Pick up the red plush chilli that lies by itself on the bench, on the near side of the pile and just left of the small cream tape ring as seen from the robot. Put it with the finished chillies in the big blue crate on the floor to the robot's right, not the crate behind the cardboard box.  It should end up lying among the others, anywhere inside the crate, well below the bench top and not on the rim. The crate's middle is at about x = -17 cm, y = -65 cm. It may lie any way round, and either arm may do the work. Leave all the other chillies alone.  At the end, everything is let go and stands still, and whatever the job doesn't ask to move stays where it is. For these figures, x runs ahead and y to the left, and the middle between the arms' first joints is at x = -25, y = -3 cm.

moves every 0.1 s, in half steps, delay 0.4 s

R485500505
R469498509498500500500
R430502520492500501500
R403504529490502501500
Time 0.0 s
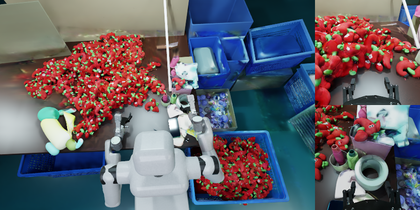C562 R546796404487558580598496519070e577787283 L431804394509530595600498491070e426791252

R378508537488502503500
R372512540488500503500e443496595
R377518543486500499500
R379522543486502501500
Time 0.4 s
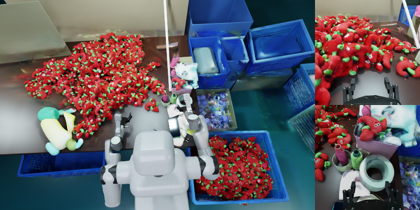C562 R535798407489563577598496518070e569789291 L431804394509530595600498491070e426791252

R375530543484500502500
R377536543484500500500e419470571
R387540544486502501500e441462575
R399542547488502499500
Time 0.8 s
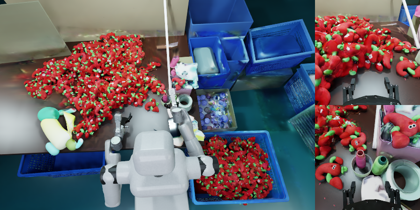C562 R512804414491571570599498516070e554788306 L431804394509530595600498491070e426791252

R426540543490500499500
R440538539492500499500
R469526529e499466548
R482516518e514474540
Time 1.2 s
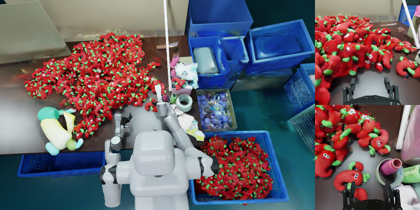C562 R492812421491578562599500514070e541783318 L431804394509530595600498491070e426791252

R504506516
R507502509
hold
hold
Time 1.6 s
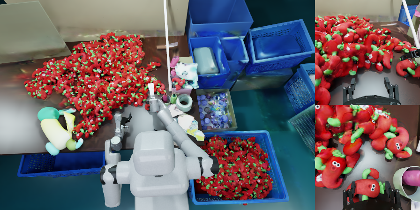C562 R481820427491581558599502514070e535776327 L431804394509530595600498491070e426791252

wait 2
R500504504
R499512508
R501520514498498500500
R502526518e519478530
R504526522e519474534
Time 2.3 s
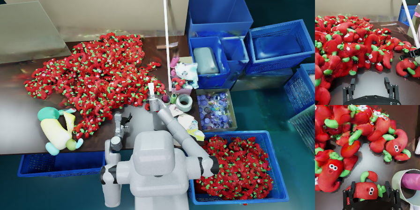C562 R482820429492580559599500514070e537775330 L431804394509530595600498491070e426791252

R510524527
R504520522
R498520518
R495514514
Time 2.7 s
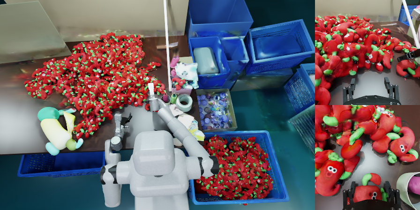C562 R481826432490581558599501515070e538772334 L431804394509530595600498491070e426791252

R495512510e502482516
R497506506e507484515
R505502509
R503500506502500498460
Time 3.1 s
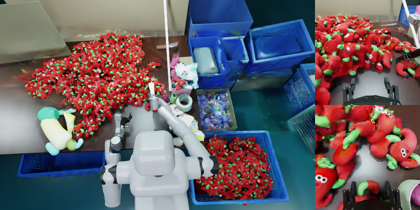C562 R482830435491581558599501514070e538769337 L431804394509530595600498491070e426791252

R500500500500498500460
R498498500500498500460
R500500500500500500460
R500500500500500500461
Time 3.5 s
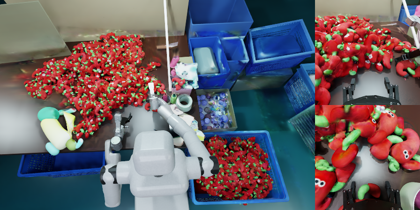C562 R482831436491581558599500514064e538766339 L431804394509530595600498491070e426791252

R498500500500500500461
hold
hold
hold
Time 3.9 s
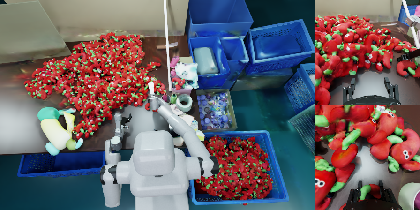C562 R482831436491581558599500515040e539766339 L431804394509530595600498491070e426791252

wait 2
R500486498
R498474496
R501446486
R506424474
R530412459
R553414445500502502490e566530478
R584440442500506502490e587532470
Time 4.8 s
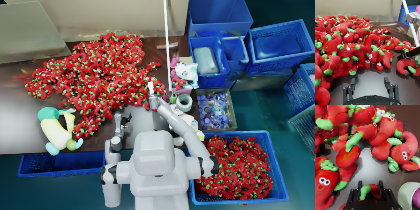C562 R481827435491581558599500515040e540767339 L431804394509530595600498491070e426791252

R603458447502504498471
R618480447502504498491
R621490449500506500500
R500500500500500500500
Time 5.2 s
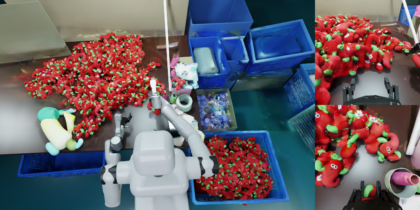C562 R490808425491581558599501513009e551773333 L431804394509530595600498491070e426791252

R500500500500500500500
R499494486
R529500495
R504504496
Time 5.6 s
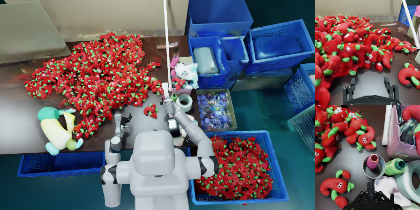C562 R507805418494581559599500510000e564777327 L431804394509530595600498491070e426791252

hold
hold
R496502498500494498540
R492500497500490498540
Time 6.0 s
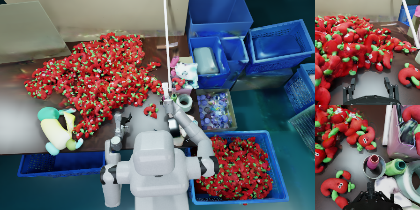C562 R506804417492581559599501511000e564777327 L431804394509530595600498491070e426791252

R480498496500478498540
R470498497500468496521e543460532
R470500497501466494508e553448539
R482498504503464490500
R480500504503462492500
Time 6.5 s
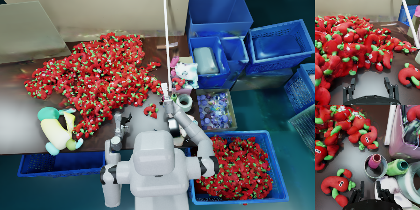C562 R505805416489581558598501517035e566776328 L431804394509530595600498491070e426791252

R478506500503462494500
R482508500503464492500e537436538
R484508500501464492500e534424543
R489502509505464490500
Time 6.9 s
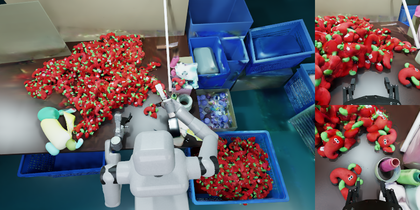C562 R497805415477581553590498543048e573768334 L431804394509530595600498491070e426791252

R487502509505464492500
R482506502503462494500
R484506504503462492500e499430534
R483508506503464492500e491432533
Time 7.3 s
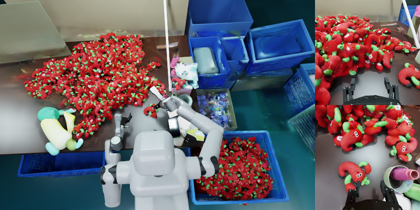C562 R491808413465582545574495567048e578757340 L431804394509530595600498491070e426791252

R485506509503464492500
R479506506503462492500
R478510504503462494500
R478512504503462494500
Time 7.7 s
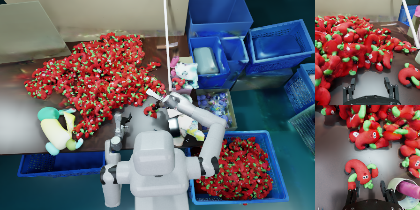C562 R486811412457584534553492585048e579746346 L431804394509530595600498491070e426791252

R480516504503462492500
R476518504503464494500
R476520502501464494500
R482520500501470494500
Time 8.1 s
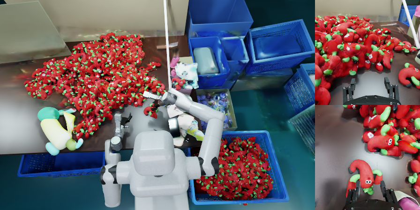C562 R482813412452585522527490596048e574737351 L431804394509530595600498491070e426791252

R484516504502476496500
R488512503500484498500
R494510501500490498500
R498506500
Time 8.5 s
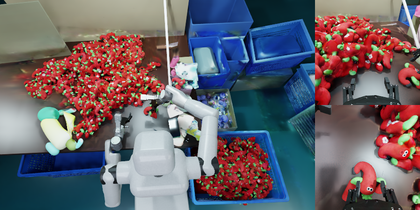C562 R478817412451587510500489599048e565734354 L431804394509530595600498491070e426791252

hold
hold
hold
R496506500
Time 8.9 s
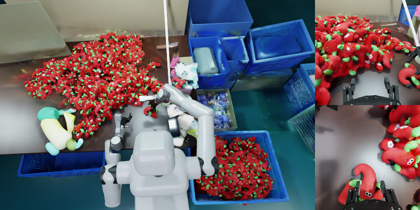C562 R476819412451587505489488599048e560734355 L431804394509530595600498491070e426791252

R492512499
R488522499
R486528501500502500500
R484530500
R484530500
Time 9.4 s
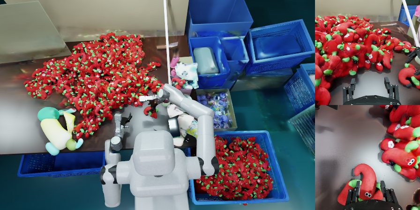C562 R475820412452587505489488599048e558735355 L431804394509530595600498491070e426791252

R486526501
R488524501
R490520499
R492520497
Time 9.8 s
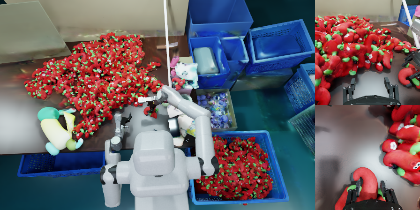C562 R473825413452587505490488599048e555737355 L431804394509530595600498491070e426791252

R496514498
R498512498
R498510498500500498460
R498510496500500498460
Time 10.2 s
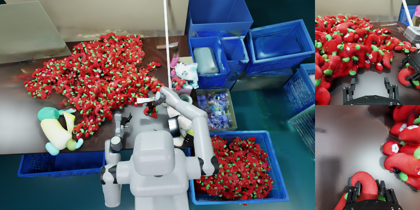C562 R470829413451587505490488599048e551740354 L431804394509530595600498491070e426791252

R502504502504502498461e496510498
R502502502502500500469
R502504500500502500469e496506498
R502504500500502500469
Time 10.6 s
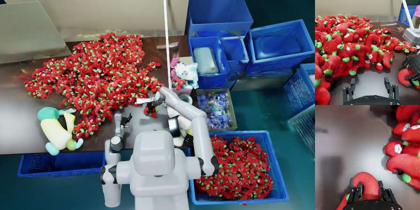C562 R470830412452587504489490599035e550740354 L431804394509530595600498491070e426791252

R502504500
R502504502
R502504502
R502504500
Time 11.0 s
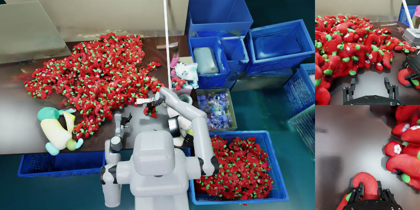C562 R470829412452587505489489599032e550741354 L431804394509530595600498491070e426791252

R502504500
R502504500
R502504502
R502504502
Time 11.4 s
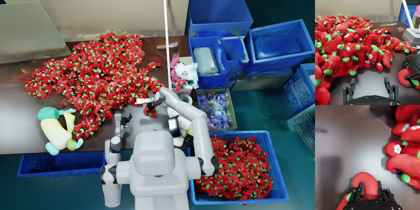C562 R470830412452587505489489599031e551741354 L431804394509530595600498491070e426791252

R502490500
R502478498
R505444490
R509416489
R540402484502512502490
R570404479502524500490
R603430478502530500490
R614450481504532502490
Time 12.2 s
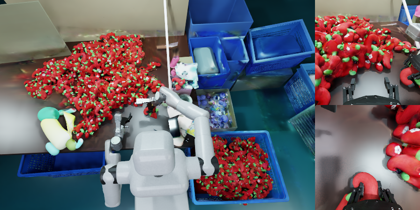C562 R470824410453588504490490599031e556738354 L431804394509530595600498491070e426791252

R626474480502534500490e622512437
R627484478500536500490e611520430
R627494478498538502490
R629498478498540502490
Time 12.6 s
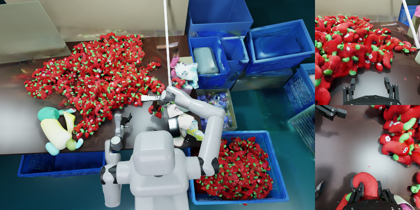C562 R485808405454588513506488599031e577731351 L431804394509530595600498491070e426791252

R631502478500540500490
R627504476500540498490
R625506472498540498490
R623506471500538500490
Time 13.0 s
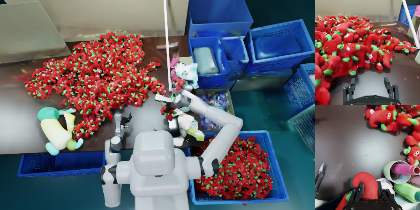C562 R513805401459587527535488593031e600733335 L431804394509530595600498491070e426791252

R625508470500540500490
R626508468500540498490
R622508463498540498490
R620510459498540498490
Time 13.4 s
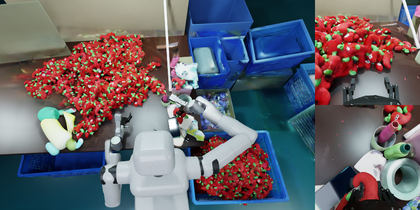C562 R534805397467587536557488581031e612732321 L431804394509530595600498491070e426791252

R621510457500540498490
R621512451500540498490
R620516443498540498490
R618518439498540498490
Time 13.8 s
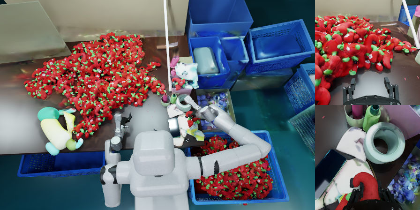C562 R557806390478587543577488562031e620726304 L431804394509530595600498491070e426791252

R615520434498540498490
R613522428498538498490
R606528422498538498490
R602532417498538498490e487444467
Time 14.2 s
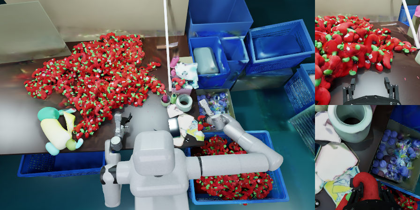C562 R580809381491587548592488538031e623717289 L431804394509530595600498491070e426791252

R589542410498536498490e488450481
R586552400496536498490
R568566396494534499490
R557572403496532498490
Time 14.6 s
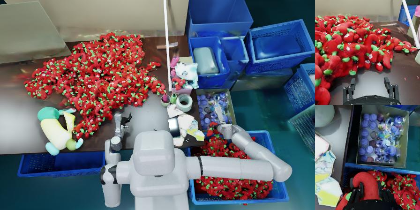C562 R601813368504587549599489511031e622708278 L431804394509530595600498491070e426791252

R533586409496528500490
R516598411496526500490
R495608427496514502490
R480616438
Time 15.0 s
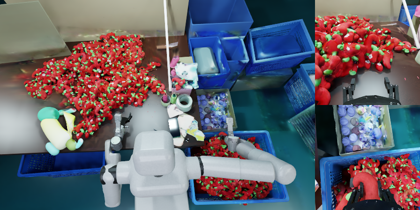C562 R618826348519587546598488484031e621704278 L431804394509530595600498491070e426791252

R472620453
R468622459
R469616471
R472610477
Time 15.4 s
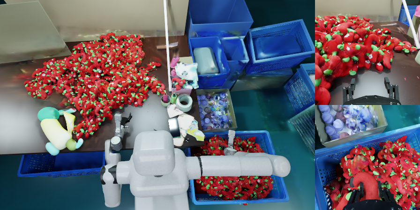C562 R620843335524587543595488472031e622712284 L431804394509530595600498491070e426791252

R479590486
R483574490
R490548495e484546500
R494530497e491530493
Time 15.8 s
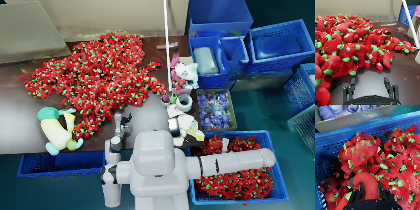C562 R615866329524587543595488472031e621732295 L431804394509530595600498491070e426791252

R501514494
R501506494
hold
hold
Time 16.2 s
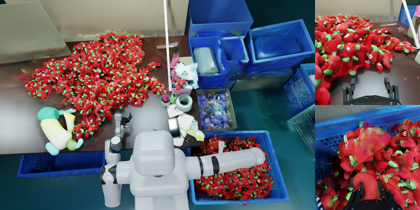C562 R613879328523587543596488473031e617744299 L431804394509530595600498491070e426791252

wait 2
R500506500
R500512500
R498510500
R498510502
R500512502
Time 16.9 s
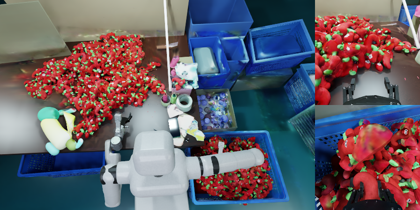C562 R613880327523588542595488473031e617746298 L431804394509530595600498491070e426791252

R500508502
R500508500
R500512500
R500508500
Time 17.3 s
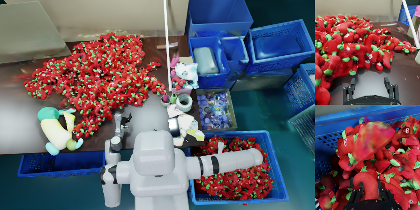C562 R613882327523588542595488473031e616747299 L431804394509530595600498491070e426791252

R500508502
R500512502
R500510502
R500510500
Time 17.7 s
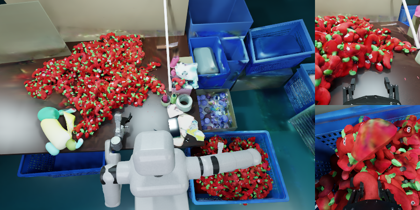C562 R613885327523588542595488473031e615750299 L431804394509530595600498491070e426791252

R500512500
R500508500
R498508500
R498512500
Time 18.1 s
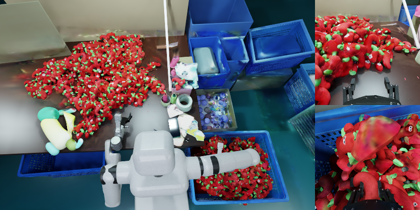C562 R613886327523588542595488473031e614751299 L431804394509530595600498491070e426791252

R500500500
R500500500
hold
hold
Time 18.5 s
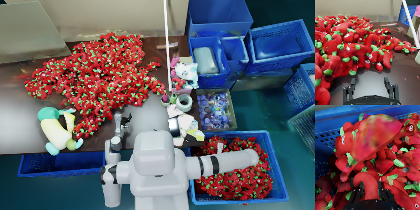C562 R613888327523588542595488473031e613752299 L431804394509530595600498491070e426791252

hold
hold
R500500500500500500520
R500500500500500500520
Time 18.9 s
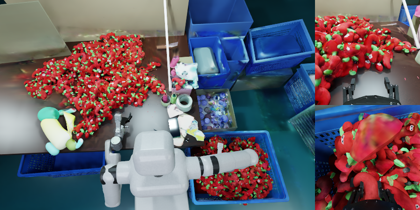C562 R613888327523588542595488473031e613753299 L431804394509530595600498491070e426791252

R500500500500500500517
R496500502500500500505
R494500501
R492500501
R492500501
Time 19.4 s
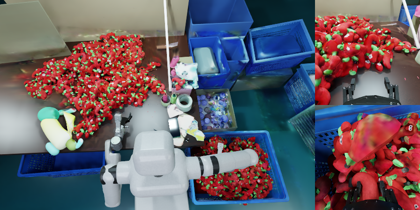C562 R614888327524588542595487472047e613753299 L431804394509530595600498491070e426791252

R492490499
R492480497
R497456494500500500520
R503434490500500498520
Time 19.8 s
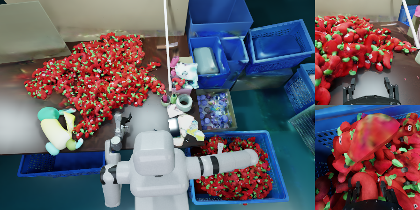C562 R614888327524587542595487472049e613752299 L431804394509530595600498491070e426791252

R509422491500502498513
R511418489
R511420489
R511422489
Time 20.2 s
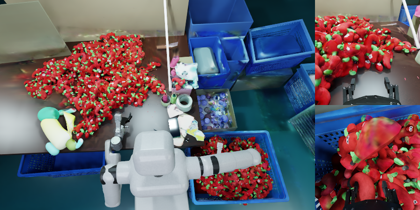C562 R611883327522588542596488474061e616748298 L431804394509530595600498491070e426791252

R511442491
R513462493
R513482495
R515492495
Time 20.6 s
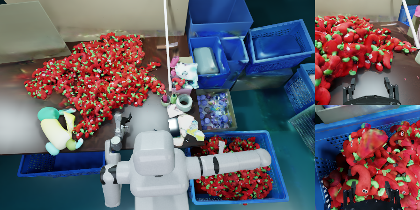C562 R609865325522588542596489474069e621734295 L431804394509530595600498491070e426791252

R512496497
R510498497
R512498497
R512498497
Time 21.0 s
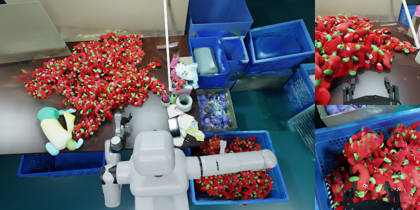C562 R610861324522588542596489473069e622729293 L431804394509530595600498491070e426791252

R510498497
R506500499
hold
hold
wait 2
